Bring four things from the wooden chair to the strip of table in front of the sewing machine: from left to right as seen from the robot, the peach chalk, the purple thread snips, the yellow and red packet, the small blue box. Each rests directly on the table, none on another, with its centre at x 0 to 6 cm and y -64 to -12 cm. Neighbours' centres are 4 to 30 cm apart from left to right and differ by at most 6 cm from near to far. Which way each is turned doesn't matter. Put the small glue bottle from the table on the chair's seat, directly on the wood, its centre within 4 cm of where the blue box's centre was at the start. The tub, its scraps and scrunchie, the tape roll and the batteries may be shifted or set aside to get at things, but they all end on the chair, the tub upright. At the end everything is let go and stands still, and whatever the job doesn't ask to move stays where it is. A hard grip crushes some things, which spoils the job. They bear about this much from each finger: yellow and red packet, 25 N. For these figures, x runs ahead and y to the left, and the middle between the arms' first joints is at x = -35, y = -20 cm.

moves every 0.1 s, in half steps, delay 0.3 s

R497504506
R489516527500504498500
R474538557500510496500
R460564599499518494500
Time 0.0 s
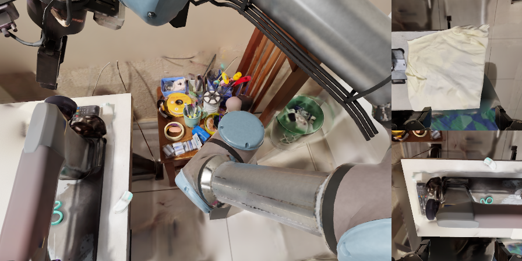C561 R429589331451587494511499401087 L444592164455589494508497400087

R451594640499524490500
R449626679499532488500
R455660714498538486500
R469632674499530488500
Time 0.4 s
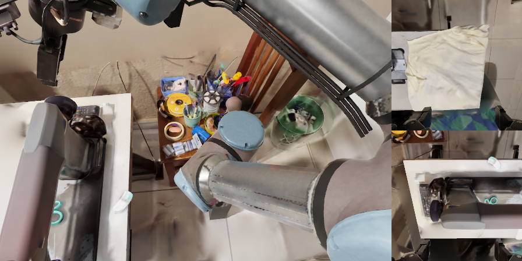C561 R426593337452588496508499400087 L444592164455589494508497400087

R483658693498536486500
R503684709498540484500
R508652670499532488500
R529686690498538484500
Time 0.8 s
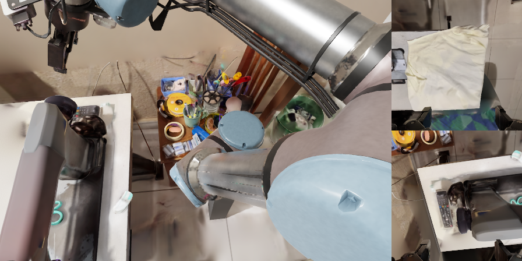C561 R420607356456590501496499400087 L444592164455589494508497400087

R558716701496544482500
R554678661497536486500
R583708670496544484500
R569656619497532488500
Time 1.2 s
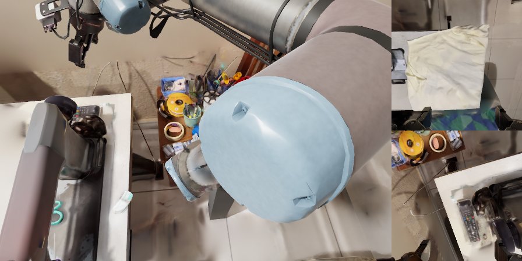C561 R421629382463593507479499402087 L444592164455589494508497400087

R600690628497540486500
R633720628494546483500
R615682600495538487500
R645706593492544483500
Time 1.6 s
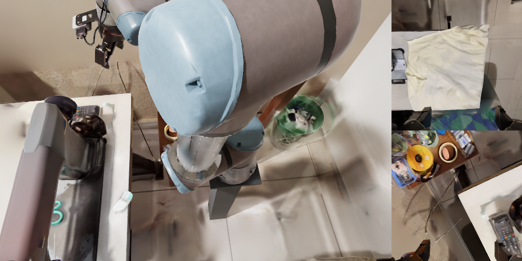C561 R428652402470595511463499407087 L444592164455589494508497400087

R671718572492548483500
R640674551492540485500
R664686532492544485500
R678688509490548483500
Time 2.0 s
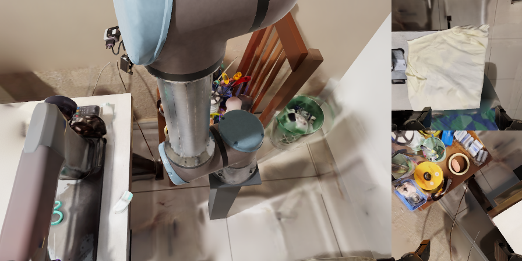C561 R443676415478597513448500415087 L444592164455589494508497400087

R643646499493538487500
R657650479490542485500
R658644459490544485500
R666642438488548485500
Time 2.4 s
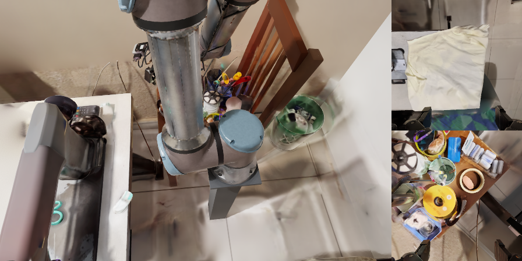C561 R462699420487598513433501426087 L444592164455589494508497400087

R666634420488548485500
R653616409488546485500
R635594405488544485500
R613574407489538487500
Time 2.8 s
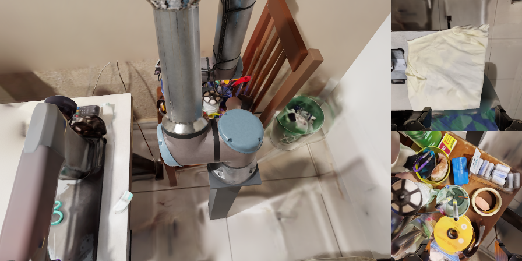C561 R482717417496599511421503439087 L444592164455589494508497400087

R592554418491532489500
R569540430491526493500
R549526448493520495500
R531516467496512496500
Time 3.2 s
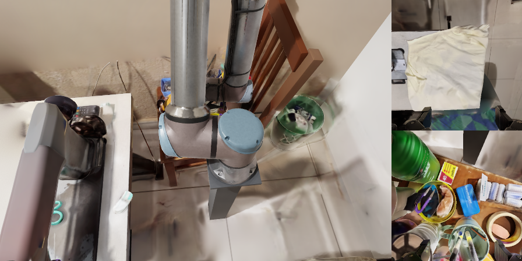C561 R497728407502600507412505452087 L444592164455589494508497400087

R518508480498508498500
R509504491
R506502495
hold
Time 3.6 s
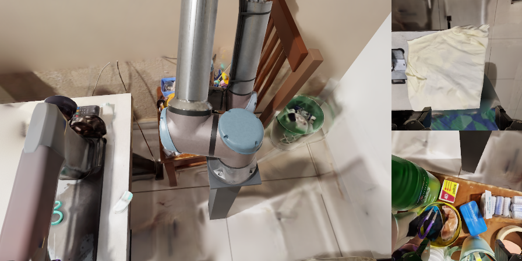C561 R505733399506600503408507461087 L444592164455589494508497400087

hold
hold
hold
hold
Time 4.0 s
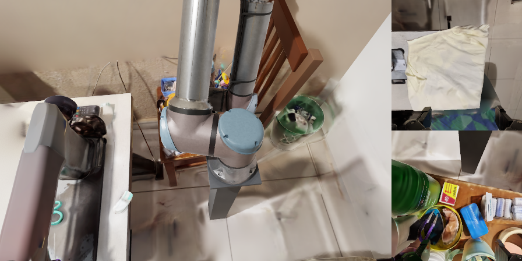C561 R506733398506600502407507463087 L444592164455589494508497400087

R500512500500498500460
R500524502500498500460
R500534502500498500460
R500542504
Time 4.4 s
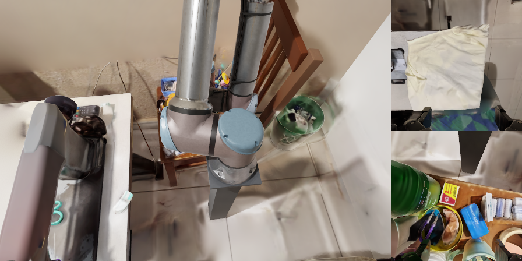C561 R506733398506600502407507463087 L444592164455589494508497400087

R500546504500498500460
R500544504500498500460
R500546504500498500463
R501546506502498500464
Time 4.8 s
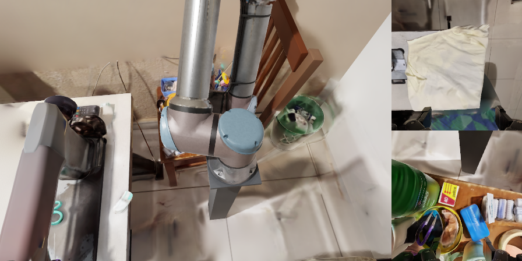C561 R506737398506600502407507463054 L444592164455589494508497400087

R501548506502498500473
R501548506502498500486
R500540504
R500540504
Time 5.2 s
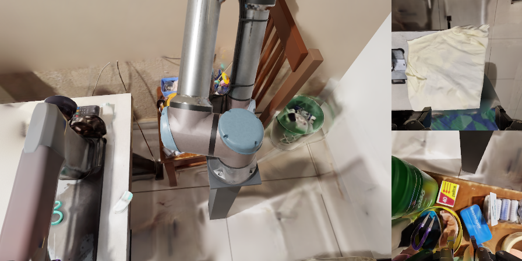C561 R506742398506600502408507462019 L444592164455589494508497400087

R500542504
R500542504
R500544502
R500546502
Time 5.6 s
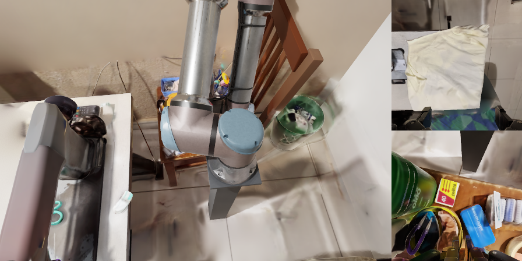C561 R506748398506600503408507462011 L444592164455589494508497400087

R500540502
R500534502
R500528504
R500524504
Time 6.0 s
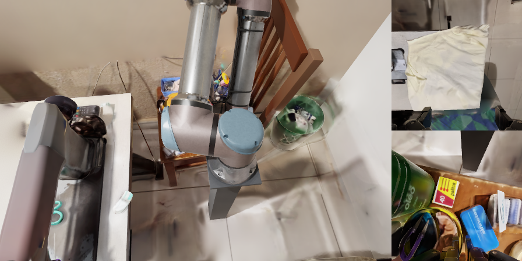C561 R506753399506600503408507462011 L444592164455589494508497400087

R500522504
R500522504
R502522504
R502522504
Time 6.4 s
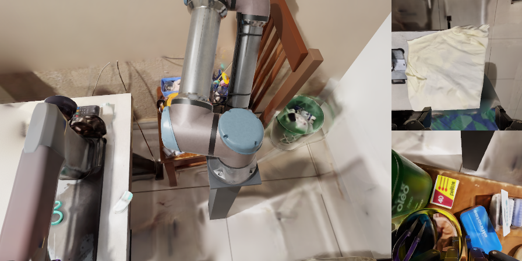C561 R506756399506600503408507462011 L444592164455589494508497400087

R502518502
R500516502
R500512502
R500508502
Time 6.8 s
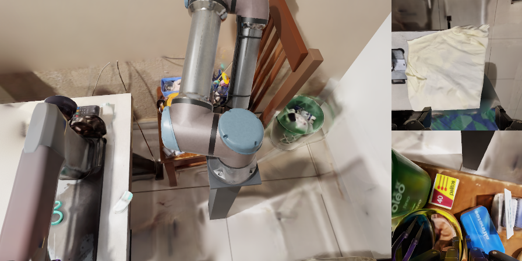C561 R507759399506600503408507462011 L444592164455589494508497400087

R500504504500500500489
R500502504500500500489
R498500504500500500489
R498500502
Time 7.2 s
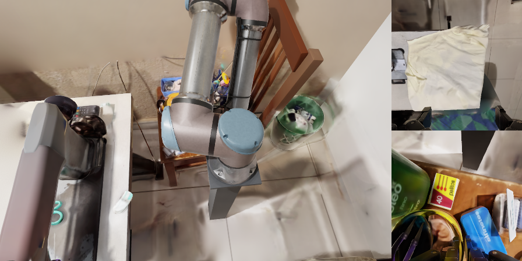C561 R507760399506600503408507462011 L444592164455589494508497400087

R498500502500500500492
R498500502500498500493
R500500502500498500493
hold
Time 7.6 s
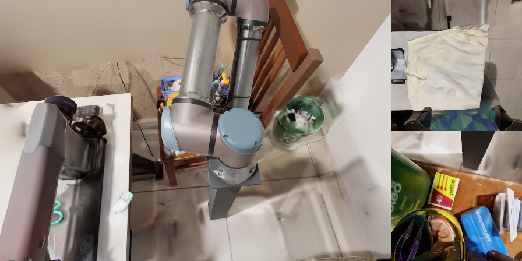C561 R507761399506600503408507462007 L444592164455589494508497400087

hold
hold
hold
R498488498
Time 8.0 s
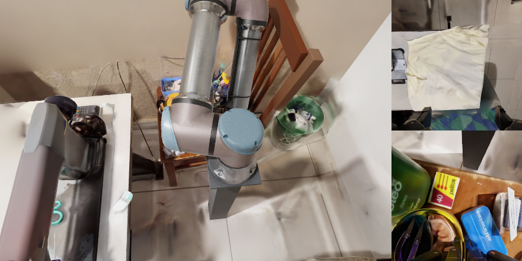C561 R507761399507600503408507461007 L444592164455589494508497400087

R494478499
R492466497
R489458495
R492454497
R492452497
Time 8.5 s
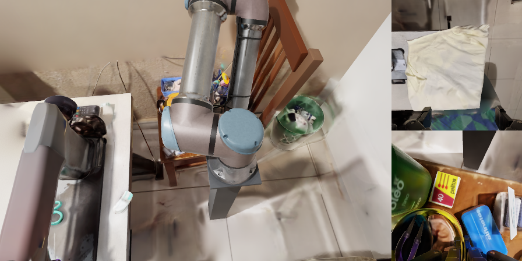C561 R507760399507600503408507461007 L444592164455589494508497400087

R494462497
R496462496
R496460496
R498458496
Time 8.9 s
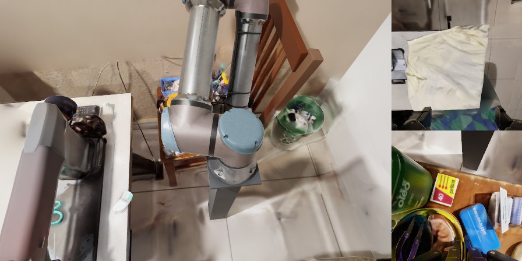C561 R506754399506600503408507461007 L444592164455589494508497400087

R498454496
R498452496
R498454496
R500454496
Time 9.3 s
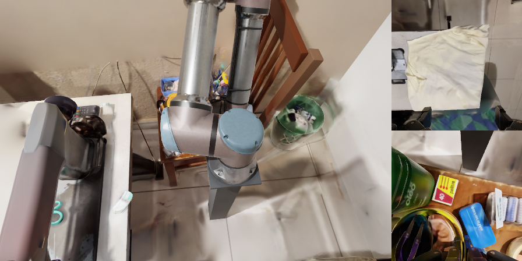C561 R505750399506600503408507461007 L444592164455589494508497400087

R500454498
R500452498
R502452498
R502450498
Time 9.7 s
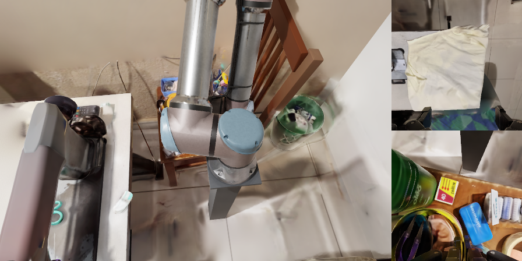C561 R505744399506600503408507461007 L444592164455589494508497400087

R502450498
R502450498
R502460496
R504460496
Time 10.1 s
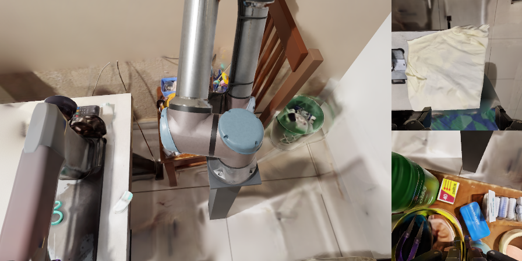C561 R505738399506600503408507461007 L444592164455589494508497400087

R504458496
R504456498
R504454498
R504458498
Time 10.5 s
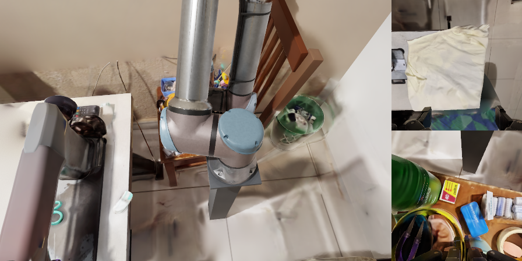C561 R505733399506600503408507461007 L444592164455589494508497400087

R504458498
R506456497
R506454497
R506452497
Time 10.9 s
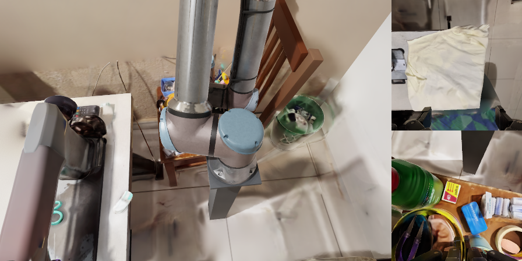C561 R506728399506600503408507461007 L444592164455589494508497400087

R504458498
R502470498
R502482498
R502490498
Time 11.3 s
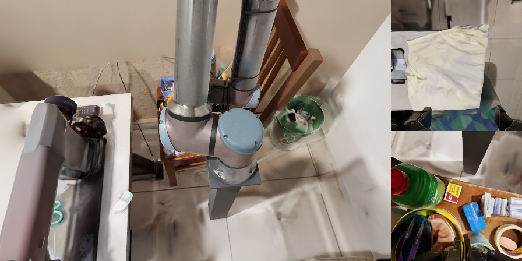C561 R506723399507600503408507461007 L444592164455589494508497400087

R500496498
hold
hold
hold
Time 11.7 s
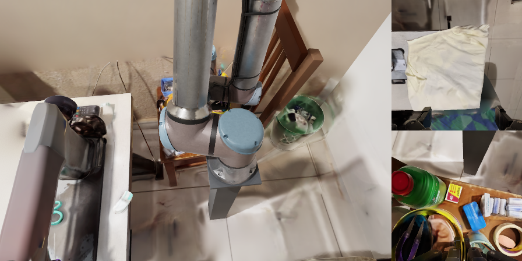C561 R507719399507600503408507461007 L444592164455589494508497400087

hold
R496498500500496500493
R483492506500484500493
R462482516500466500493
R435468527500444500493
R405452534500420502493
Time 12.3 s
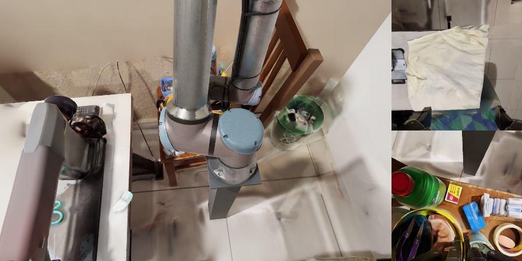C561 R507719399506600503408507461007 L444592164455589494508497400087

R375432536500398502493
R348412529498378502493
R322390513500364502493
R304368491500352500493
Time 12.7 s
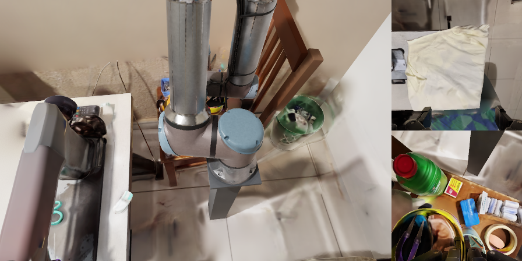C561 R500716401506600504418507443007 L444592164455589494508497400087

R291348462500346500493
R337376461500380500493
R338364437500378500493
R346356414500378500493
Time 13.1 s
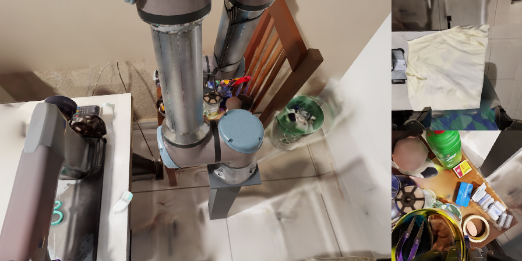C561 R480704404502600505460506409007 L444592164455589494508497400087

R345340388502370502493
R355332367502368502493
R394368391502400502493
R411376387502408502493
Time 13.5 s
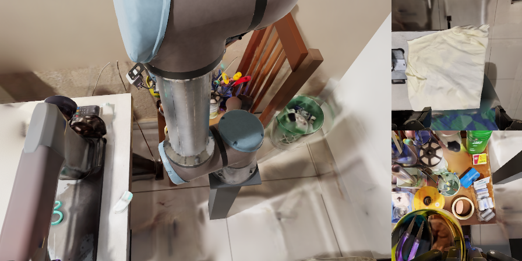C561 R459688397499600505512505401007 L444592164455589494508497400087

R430388391502418500493
R443400398502428500493
R459420416502442500493
R474444443500460500493
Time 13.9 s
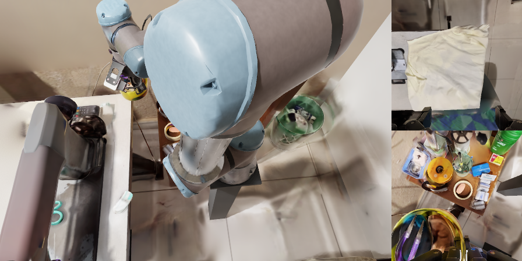C561 R445671383496600505556506417007 L444592164455589494508497400087

R484466466500476500493
R490482483500488500493
R495490492500494500493
R496494498
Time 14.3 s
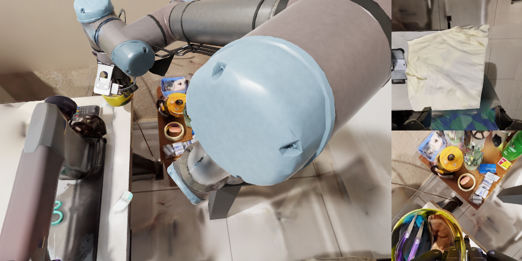C561 R439661372495600504575506434007 L444592164455589494508497400087

R498496500
hold
hold
hold
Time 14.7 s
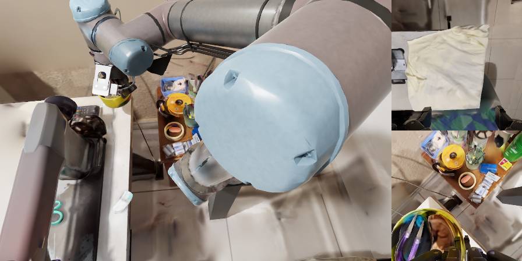C561 R439659371495600504577506437007 L444592164455589494508497400087

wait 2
R496512500
R492524501
R490536499
R488544497
R488548497
R488550497
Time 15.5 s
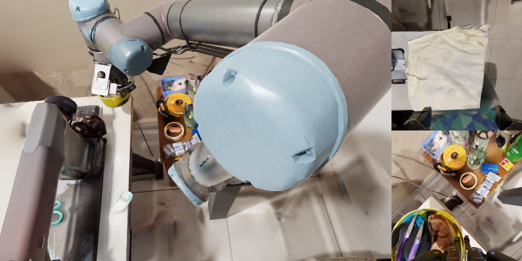C561 R438660371495600504577507437007 L444592164455589494508497400087

R490540497
R492542497
R492542497
R492546497
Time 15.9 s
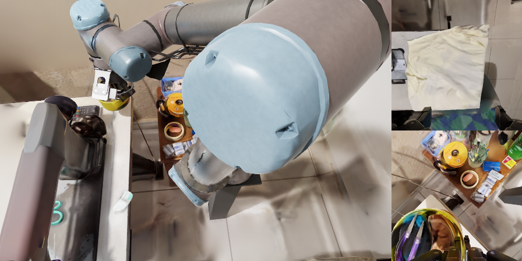C561 R436665371495600504577507437007 L444592164455589494508497400087

R490548497
R492544497
R494546497
R494546497
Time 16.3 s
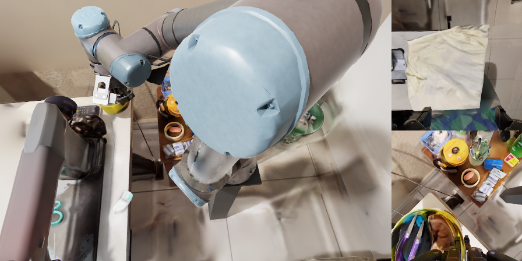C561 R435669371495600504577507437007 L444592164455589494508497400087

R496548498
R498542498
R500536498
R500530498
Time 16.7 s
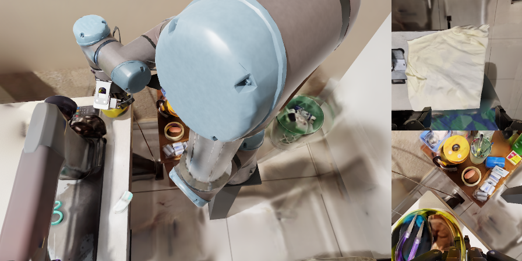C561 R434675370495600504577507437007 L444592164455589494508497400087

R502526498
R502522498
R502518498
R502514498
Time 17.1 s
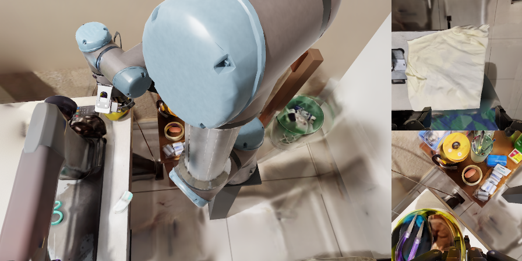C561 R433679370495600504577507437007 L444592164455589494508497400087

R502510498
R504506498500500500514
R504504500500500500506
R504504500500500500506
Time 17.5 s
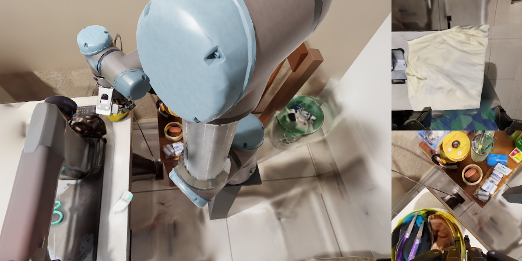C561 R433681370495600504577507437007 L444592164455589494508497400087

R502502500500500500506
hold
hold
hold
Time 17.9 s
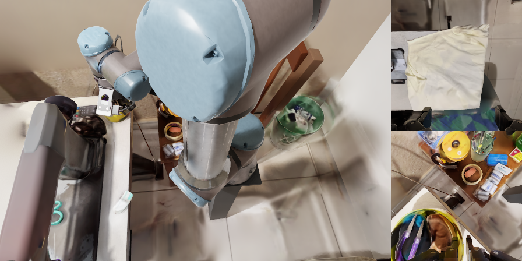C561 R433681370495600504577507437014 L444592164455589494508497400087

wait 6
R502498498
R504496498
R504484496
R504472496
R506464495
R504464498
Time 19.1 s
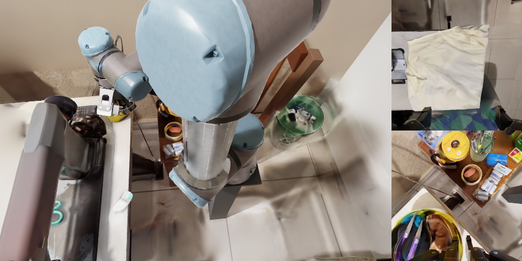C561 R434681370495600504577507437012 L444592164455589494508497400087

R500460502
R497458506
R495456511
R493458511
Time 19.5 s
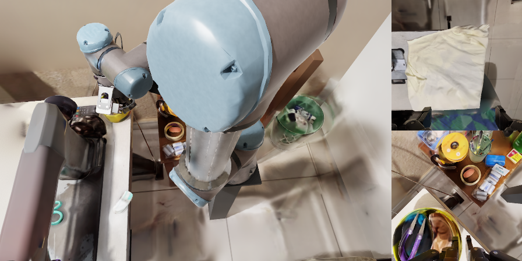C561 R434678369495600504577506437012 L444592164455589494508497400087

R490462517493508507533
R486468522485516514533
R483470526478522520533
R481472530474526523533
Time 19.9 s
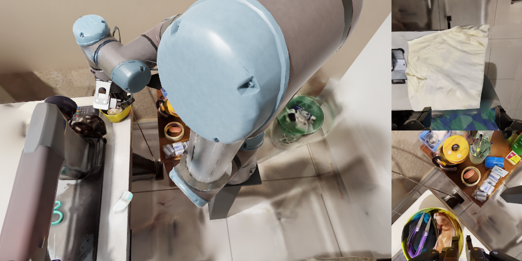C561 R434673370495600504577506437012 L444592164455589494508497400087

R481478530474526523521
R481482528476524521507
R483488526480522518500
R486492522482518516500
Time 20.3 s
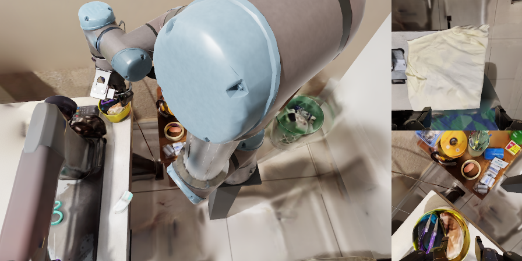C561 R432670373488599497572506431042 L444592164455589494508497400087

R488494519483516514500
R490496517485514514500
R490496515487514511500
R489496513489512509500
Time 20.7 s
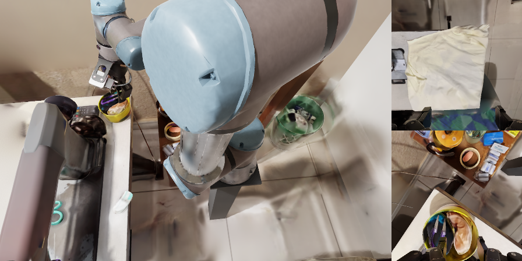C561 R430668376480597489564505424046 L444592164455589494508497400087

R491498513491510509500
R491498511491510509500
R493498511493508507500
R495498509493508507500
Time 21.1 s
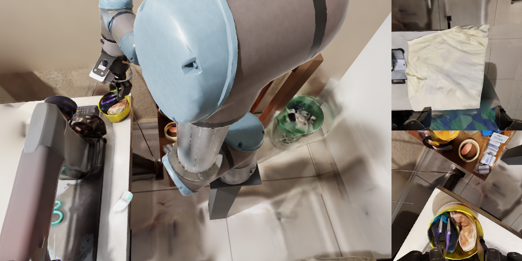C561 R429667378474595485560504420046 L444592164455589494508497400087

R495498509492506505500
R495498509494506505500
R495498509494506505500
R495498509494506505500
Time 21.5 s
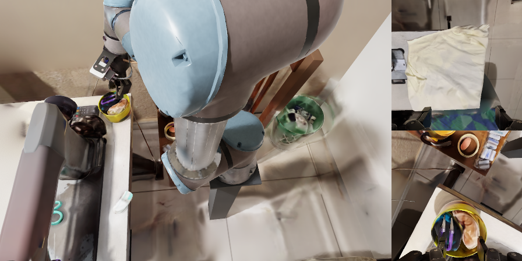C561 R428667379471594483557503418046 L444592164455589494508497400087

R495498509494506505500
R495498509493506507500
R495498507493506507500
R495498507493506507500
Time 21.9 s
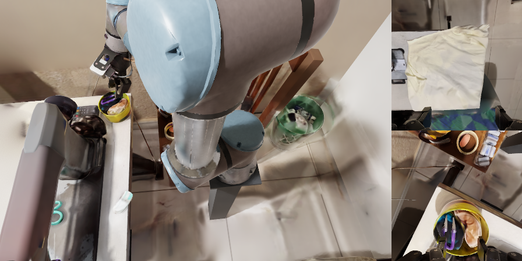C561 R428667380469593481555502416046 L444592164455589494508497400087

R495498507494506505500
R497500506494506505500
R497500506496504502500
R498500504
